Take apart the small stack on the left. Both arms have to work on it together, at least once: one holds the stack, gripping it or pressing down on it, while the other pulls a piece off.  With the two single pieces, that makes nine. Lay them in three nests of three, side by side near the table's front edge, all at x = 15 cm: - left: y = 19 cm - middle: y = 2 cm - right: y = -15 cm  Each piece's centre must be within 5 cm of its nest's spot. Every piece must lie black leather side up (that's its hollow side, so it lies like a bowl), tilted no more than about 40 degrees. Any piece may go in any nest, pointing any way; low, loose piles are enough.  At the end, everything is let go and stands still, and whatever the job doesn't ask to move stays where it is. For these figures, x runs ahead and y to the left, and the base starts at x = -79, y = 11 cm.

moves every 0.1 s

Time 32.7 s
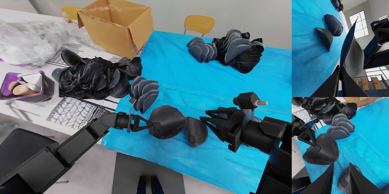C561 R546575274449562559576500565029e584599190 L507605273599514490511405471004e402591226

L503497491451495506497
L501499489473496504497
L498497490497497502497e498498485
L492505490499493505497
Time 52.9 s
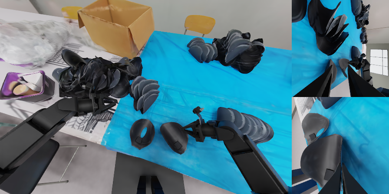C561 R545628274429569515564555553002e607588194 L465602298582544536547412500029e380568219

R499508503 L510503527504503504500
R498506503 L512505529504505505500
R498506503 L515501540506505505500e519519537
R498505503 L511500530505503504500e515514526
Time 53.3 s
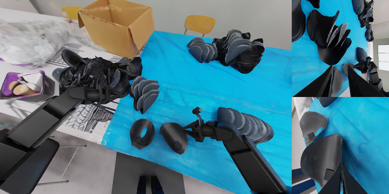C561 R546630273429569514564555553002e607589195 L469604311580549534555417490029e385574232

R498504503499500500520 L512502528504503503500
R498503503500500500520 L512506530505506506500
R497502503500500501515 L515503539506506506500
R498503502 L510501525504503504500
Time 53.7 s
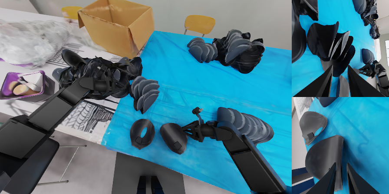C561 R546630274429569514564555553021e607589195 L472606323578554532561423480029e390576244

R499503503 L510503523504504505500
R499501502 L512507528507507509500
L514501532506506506500
R502496499 L513501529506506506500
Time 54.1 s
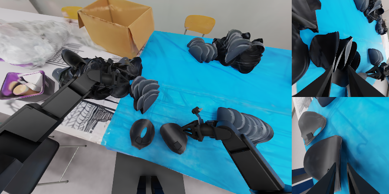C561 R546631274429569514564555553021e608589195 L474608332574559531567432469029e394576254

R505494499 L511507528508508510500
R510488498 L512507524506507508500
R515484497500499499500 L510502521505505506500
R516480501502496497500 L506502510502503503500
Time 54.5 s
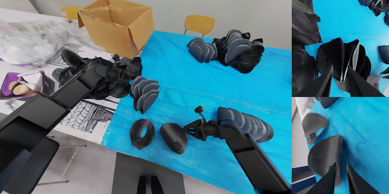C561 R548627274428569512563556554021e610587197 L476610340570565530571443458029e398575262

R511478503503493497500 L506500504e507503504
R501478510504488497521 L506498501
R493479518506485496521e523491543 L507496502
R484480523507483497511e522492555 L505497501
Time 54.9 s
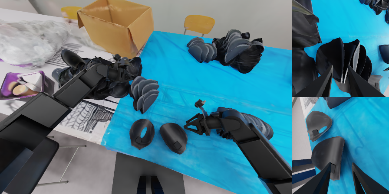C561 R548621278430571504556551565041e616585208 L477611341570565529571443457029e399575263

R484483519505480495500 L504498501
R481485522505480496500 L504498501
R480487524504482496500e505493562 L502498501
R480490525503483496500e504488564
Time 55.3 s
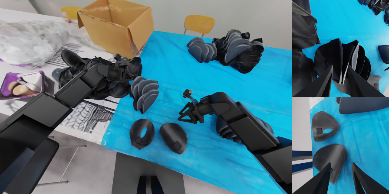C561 R540616286434575491540544580041e619584228 L478610341571565529570443457029e399575263

R484490523504481494500
R485491525504482495500
R479491524503482497500e489485559
R475490525503483497500e487481562
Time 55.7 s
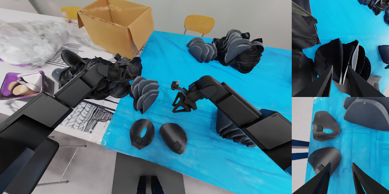C561 R532611296445581478516536592041e615579255 L478610341571565529570443457029e399575263

R482490526504482494500
R478490525503482496500
R474491523502482497500e474477554
R477491525503483496500e476466556
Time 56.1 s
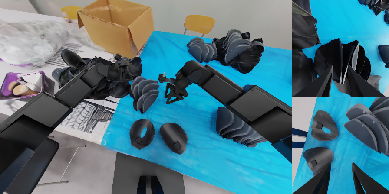C561 R524607305458585469492530595041e606571276 L478610341570565529570443457029e399575263

R483491528504483494500
R481493524503482495500
R479497521502482496500e465466543
R484501520503483495500
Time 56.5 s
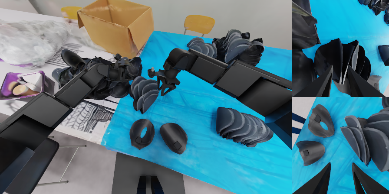C561 R517604315472589465468525591041e595557294 L478610341571565529570443457029e399575263

R489504520504485494500
R490504509501491497500e477479520
R492506506500492497500e479479517
R497505510503489495500
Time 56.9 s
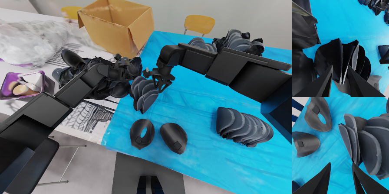C561 R515606319482592464454525585041e586549302 L478610341571565529570443457029e399575263

R492505510503490496500
R492503504501494498500
R495503504501496498500e485482510
R497502506501494498500e484478511
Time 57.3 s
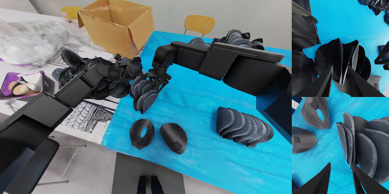C561 R513608321488593464446524581041e579545306 L478610341571565529570443457029e399575263

R496499509503492497500
R492501504501494499500
R493503501500495499500e485490506
R495504502500496499500e485487506
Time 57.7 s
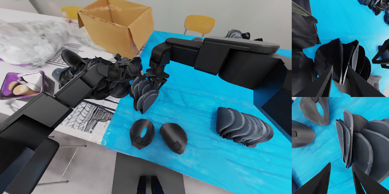C561 R511609322493593465440524576041e573541309 L478610341571565529570443457029e399575263

R497498504501497499500
R497497502
R498500499
R498500498
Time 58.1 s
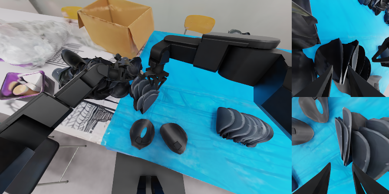C561 R511608324494594466439523576041e571539309 L478610341571565529570443457030e399575263

R497500498
R497500498
R497500498
R498499499
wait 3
R500502498
R499505497
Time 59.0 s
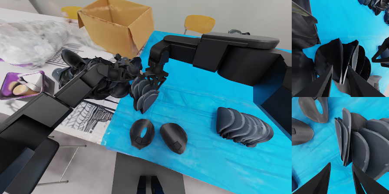C561 R511609323495594466439523575041e571539309 L478610341571565529570443457030e399575263

R499513494
R498518491
R497520489e498515496
R497518491498500502500e497511497
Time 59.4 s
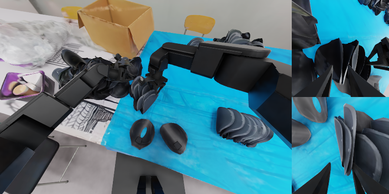C561 R511616321495594466438524575041e571544308 L478610341571565529570443457030e399575263

R498511495
R498511494
R497510494
R497508495
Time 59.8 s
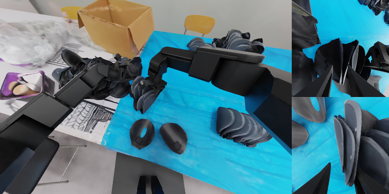C561 R511621319495594466438524575041e570548307 L478610341571565529570443457030e399575263

R497504497
R498504497e498497501
R498505497e498496501
R501502498
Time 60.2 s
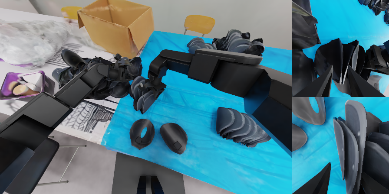C561 R510624318494593464439525575041e569549307 L478610341571565529570443457030e399575263

R499498501
R497498502497498497489
R496498504494497495489
R496498508497498496465
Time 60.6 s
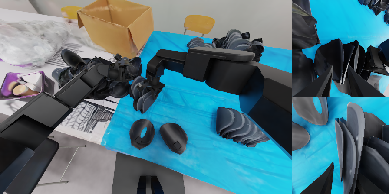C561 R509624317498591459436531571022e563548308 L478610341571565529570443457030e399575263

R500498507500501498471e490490504
R503499504500502499486e499493502
R505499504501501499488
R504499504501501499488
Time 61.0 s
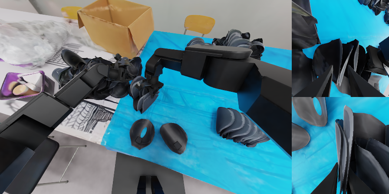C561 R508624318499591458437532571013e561546309 L478610341571565529570443457030e399575263

R504499503501501499488
R503499502
R502499502
R502499502
R502498502
R502498502
R502499502
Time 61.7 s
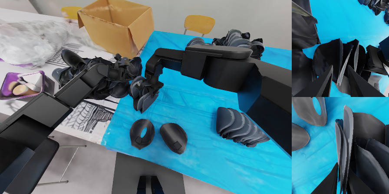C561 R508624318499591458437532571013e561546309 L478610341571565529570443457030e399575263

R502498501
R502499501
R502498501 L502500502499501502495
R502498501 L503501503499503503495
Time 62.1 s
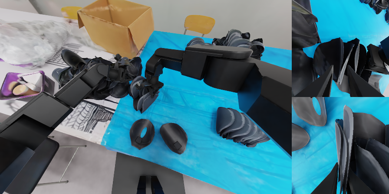C561 R508624318498591459438531572013e561546309 L478611341570566528570444457026e400575264

R501498501 L508502508499505504500
R501499501 L513505509498506505500
L516509510498505504500
L517511509498505504500
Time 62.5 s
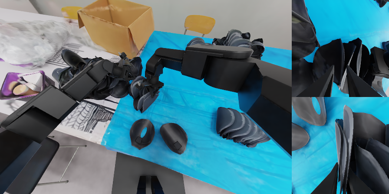C561 R508624318498591459438531572013e561546309 L482613344567571521571447453025e404574270

L514513506498503503500
L512510505
L508508503
L506506502
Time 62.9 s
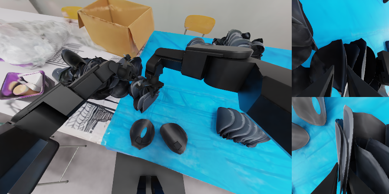C561 R508624318498591459438531572013e561546309 L485617346567572519571447453025e408575273

L506502501
L505499501
L507496499501501500485
L509494497501501500485
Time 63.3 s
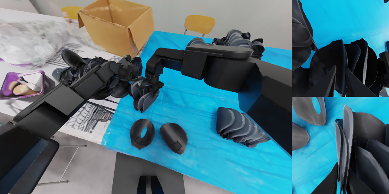C561 R509624318499591459438531572013e561546309 L485618346566573519571448453012e408575274

L509494496501501500484
L509494496501502499492
L507497497
L505498498
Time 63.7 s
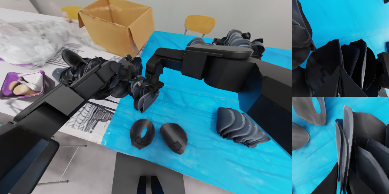C561 R509624318499591459438531571013e561546309 L486618346566573520571448453002e409575274

L505498498
L505497498
L502496498
L500494499
L494488501
L488483503
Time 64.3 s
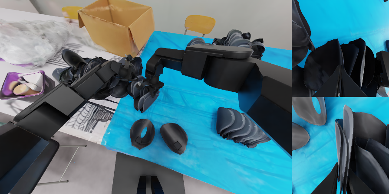C561 R509624318499591459438532571013e561546309 L487617345566573518571447453002e408575274

L483475506
L477471508
L477462509
L481457508
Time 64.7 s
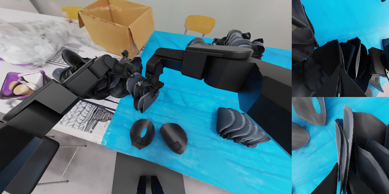C561 R509624318499591459438532571013e561546309 L482609345566573516570447453002e405571274

L488450508503499499499
L492451506e492488503
L494456506505500499499e494489502
L494462508505499499499
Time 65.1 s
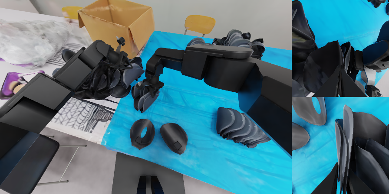C561 R509624318499591459438532571013e561546309 L481594347566573518570448452002e403568275

L493483502
L494491501
L493494501
L493494501
L493494502
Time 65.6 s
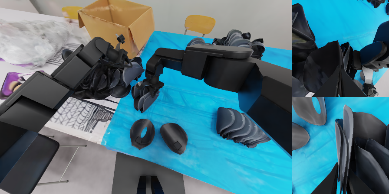C561 R509624318499591459438532571013e561546309 L480593347566573518570448452002e402567276

L494494502
L495495502
L498495501
L499496501
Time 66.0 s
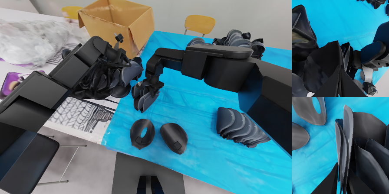C561 R509624318499591459438532571013e561546309 L479592347566573519571448452002e401567275

L499497501
hold
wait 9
R500498500500500500514
R500498500500500500514
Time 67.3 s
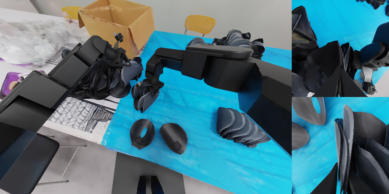C561 R509624319499591459438531572019e561546309 L479591347566573519571448452002e401566275

R499497500500500501512
R498496498
R498493499e497487504
R498490500e496483505
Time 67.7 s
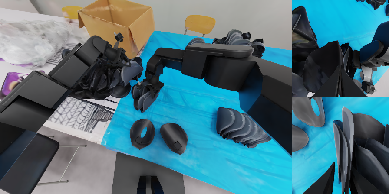C561 R509624319498591459439531573026e561544309 L479591347566573519571448452002e401566275

R503481506501497499500 L499496496501502500499e493492499
R499477505 L498493492503504499499e490490497
R506472507500497503500 L495487483507508501499
R511467508500498505500 L498484474508511500499
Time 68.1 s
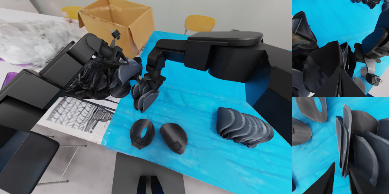C561 R511616323498592460438530572026e562537311 L477586345568570519567451444002e396563273

R523463508501499507500 L497478466510515499499
R529460507502499509500 L495477461510516499499
R529456498501499512500e555473492 L492474461511515500499
R527454490501498513500e555471488 L494472461512516499499
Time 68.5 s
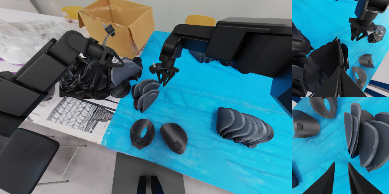C561 R523602326486591461436522574026e579529309 L474575331573567514551461423002e388559266

R521455485503496511500 L496477466510515499499
R514460481502497509500 L496483471508512500499
R509464476500496509500 L497485474507510499499
R511467474502496508500 L500489472508511499499
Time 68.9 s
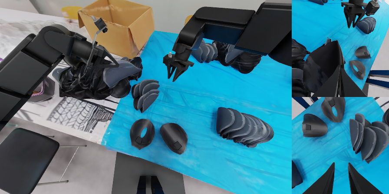C561 R529588321476590464434512574026e595520304 L472567320576565510536471411002e383554261

R512471469501498510500 L503494471509512500499e491491490
R510474470500497509500 L504498475507511500499e493492493
R507478469501496509500e529487481 L509507472507512500499
R505482467502496509500e528489480 L516514469509514499499
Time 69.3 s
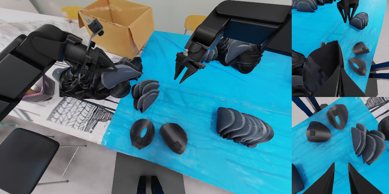C561 R533581313465587466433502574026e607517297 L474565311578562506520484403002e381553258

R506485472501496506500 L514515474505511500499
R504493477499497504500 L516516476504510500499
R499495481499498504500 L519519474508512500499
R501497481499498504500 L521518472505512498499
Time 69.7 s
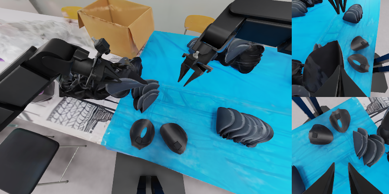C561 R535578308462586467432498574026e613516293 L477570304577563503509495401002e381556256

R501498485499498502500 L523517471505513498499
R499498490e502493499 L523519472508513499499
R498497491498497501500 L523516472505512497499
R501497492499497500500 L523517471505512498499
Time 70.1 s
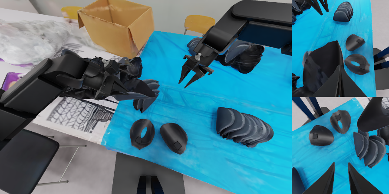C561 R535579306460586467433497574026e614516292 L485578294578563497491506401002e385563256

R498496493 L522519471508513499499
R498497493 L522514471505512497499
R499497494e499489500 L523515471505512497499
R500498497e499488501 L523518471508514498499
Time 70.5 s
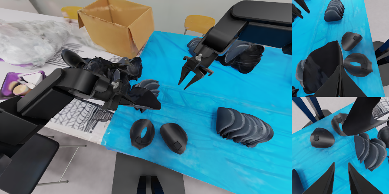C561 R535578304460585465431498573026e614515292 L491585285577563492475518405002e390570255

R502498499 L523514473505512497499
R499499498 L524514475505512498499
R499500498 L525518474508513498499
L525515475505511497499
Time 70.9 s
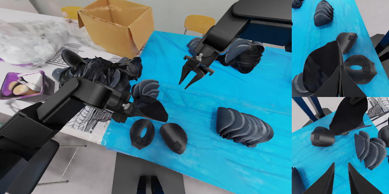C561 R535578304461585465431498572026e614513292 L498592278576564487460529413002e398579255

L526515476504511497499
Re498488501 L526518480508513498499
Re498487501 L527514480504511496499
R501496501 L527516482504510497499
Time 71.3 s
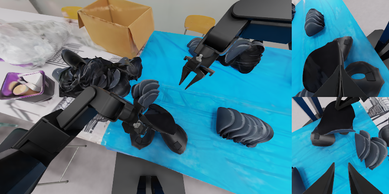C561 R536578304461585465431498573026e614511292 L506599270573565481446539425002e408588254

R499498500 L526522484507511499499e530519497
L527515485504510497499e525514500
L523516481505512498499
L527519481507512498499
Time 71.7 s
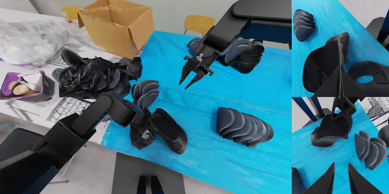C561 R535578304460585465431498573026e613510292 L513609267570568478436546439002e417594254

Re498489501 L530508476502510495499e513501510
Re497487501 L523514479505511497499e496484528
R501497500 L514526483507513501499
R499498499 L505521487504507503499
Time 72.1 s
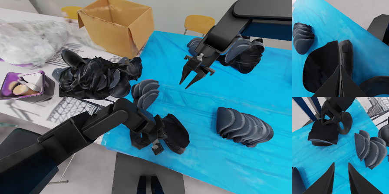C561 R536578304461585466431498573026e613508292 L523614261570567474431554452002e419592260

R498499499 L505518488500504501499
R498499499 L506520494501502500499e499493510
L500523492500503503499e498493509
L496517497499502503499
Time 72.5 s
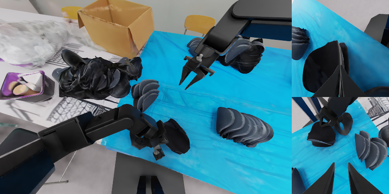C561 R536578304460585465431498573026e613508293 L525620259569566472430554454002e419590263

Re497489501 L499508501500500501520
Re497489501 L498505500500500502520
R501498500 L498503499500500502515
L499502499
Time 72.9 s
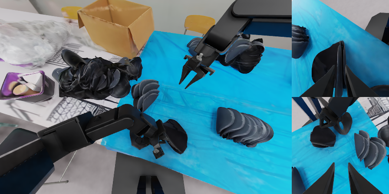C561 R535578305461585466431497572026e612506293 L524621260569567473430554454020e419590263

L497499500
L495497500
L489490504
Re498491501 L485483508
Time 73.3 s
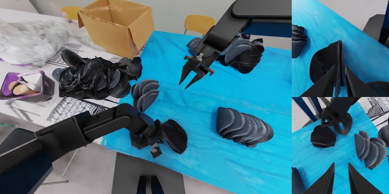C561 R535578304460585465431498573026e612505293 L521620260568568472428552453020e417589263

Re497491501 L482478515499497501500
R502498501 L481477518496494502500
R500498501 L483479526494490503512e488489504
L482482529491488505512e488485509
